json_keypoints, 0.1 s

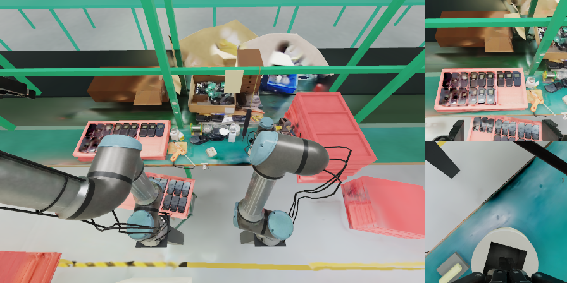R 499 -312 54, 0 0 -100, 68 74 0, 2. L 270 525 785, 49 0 -87, -1 -100 -1, 88. Camera -101 -16 1126, 53 0 -85, -1 -100 -1
{"right": {"points": [498.5, -311.7, 173.8, 491.4, -319.6, 53.8, 506.2, -303.6, 53.8]}, "left": {"points": [211.1, 524.1, 889.0, 269.8, 470.8, 784.1, 270.9, 578.4, 785.2]}}

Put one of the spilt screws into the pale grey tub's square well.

{"right": {"points": [497.3, -310.8, 158.5, 485.5, -323.7, 38.5, 509.6, -297.6, 38.6]}}
